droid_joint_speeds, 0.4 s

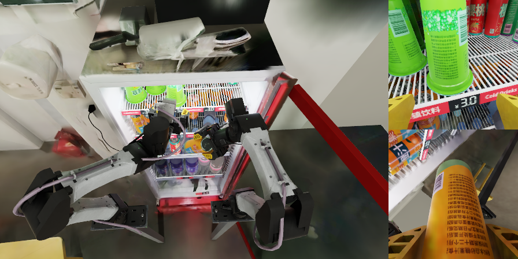R joints 7 63 57 -67 -42 62, 193 -93 200, 13 69 -71, -70 -44 -56, 55. L joints -48 70 40 18 -33 -6, 322 8 251, 96 -24 -17, -25 -97 -2, 84. Camera -151 -48 852, 53 -3 -84, -6 -100 0

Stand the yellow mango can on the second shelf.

[0.00, 0.00, 0.00, 0.00, 0.00, 0.00, 0.63, 0.06, -0.54, -0.22, -0.44, 0.51, 0.42, 0.10]
